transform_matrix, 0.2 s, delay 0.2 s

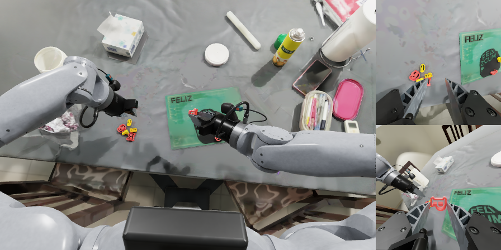R 329 -10 178, 48 74 -47, 45 -67 -59, 32. L 337 212 95, -2 -27 -96, 3 -96 27, 36. Camera 103 0 825, 28 2 -96, 5 -100 0
right matrix: 0.748 0.455 0.484 0.329 -0.070 -0.670 0.739 -0.010 0.660 -0.586 -0.469 0.178; gripper: 0.032
left matrix: 0.999 0.034 -0.018 0.337 0.028 -0.963 -0.268 0.212 -0.026 0.267 -0.963 0.095; gripper: 0.036

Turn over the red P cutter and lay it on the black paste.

right matrix: 0.852 -0.289 0.436 0.326 -0.430 -0.862 0.270 -0.032 0.298 -0.417 -0.859 0.117; gripper: 0.025
left matrix: 0.999 -0.054 -0.003 0.342 -0.054 -0.999 0.005 0.238 -0.003 -0.005 -1.000 0.044; gripper: 0.034
